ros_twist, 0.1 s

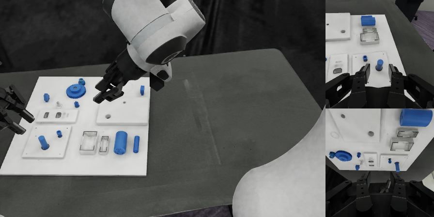R 487 45 147, 10 70 -71, -99 14 0, 40. L 455 252 101, -33 -62 -71, -92 38 10, 36. Camera -120 -5 707, 67 -13 -73, -18 -98 1

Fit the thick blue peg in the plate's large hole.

finished: true
